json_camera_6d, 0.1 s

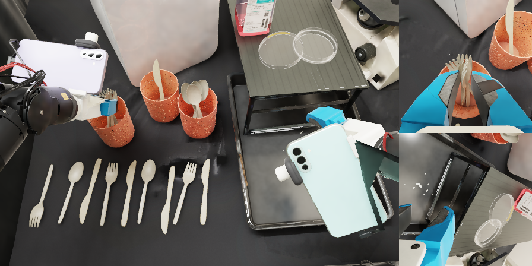R 222 -4 583, -12 -18 98, -43 -88 -21, 45. L -206 -68 700, 9 -13 99, 98 20 -6, 16. Camera 715, -3 -46 -89
{"right": {"position": [0.222, -0.004, 0.583], "rotation": [-0.893, 0.448, -0.025, -0.434, -0.876, -0.212], "gripper": 0.045}, "left": {"position": [-0.206, -0.068, 0.700], "rotation": [0.186, -0.972, -0.142, 0.979, 0.196, -0.060], "gripper": 0.016}}

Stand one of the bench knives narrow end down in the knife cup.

{"right": {"position": [0.222, -0.004, 0.583], "rotation": [-0.893, 0.449, -0.025, -0.434, -0.876, -0.212], "gripper": 0.045}, "left": {"position": [-0.207, -0.064, 0.660], "rotation": [0.172, -0.975, -0.137, 0.981, 0.183, -0.068], "gripper": 0.016}}
